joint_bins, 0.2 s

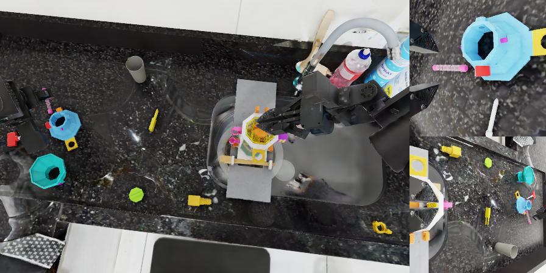R joints -37 -46 44 -107 -17 34 62, 429 -62 193, 0 71 -71, 100 -1 -1, 7. L joints -36 66 -48 -69 -77 -34 -30, 485 578 60, 44 25 -86, -50 87 0, 47. Camera 160 48 884, 31 4 -95, 12 -99 0

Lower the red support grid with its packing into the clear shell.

129 128 129 130 129 125 127 0 128 128 128 128 128 128 128 113
